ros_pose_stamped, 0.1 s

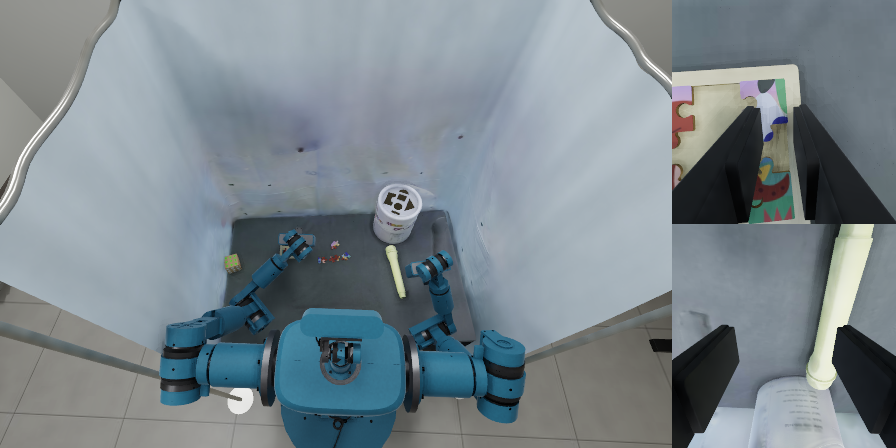R 417 -300 123, 26 5 -96, -19 98 0, 54. L 579 190 32, 40 -1 -92, -1 -100 1, 17. Camera -124 6 1382, 51 2 -86, 4 -100 0
right_pose: {position: {x: 0.4166, y: -0.3003, z: 0.1231}, orientation: {x: -0.096, y: 0.986, z: 0.012, w: 0.132}}
right_gripper: {position: 0.0539}
left_pose: {position: {x: 0.5787, y: 0.1900, z: 0.0317}, orientation: {x: 0.979, y: -0.002, z: 0.205, w: 0.005}}
left_gripper: {position: 0.0168}

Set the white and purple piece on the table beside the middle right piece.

right_pose: {position: {x: 0.4165, y: -0.3000, z: 0.1232}, orientation: {x: -0.097, y: 0.986, z: 0.012, w: 0.132}}
right_gripper: {position: 0.0542}
left_pose: {position: {x: 0.5807, y: 0.2003, z: 0.0316}, orientation: {x: 0.978, y: 0.016, z: 0.210, w: 0.002}}
left_gripper: {position: 0.0154}
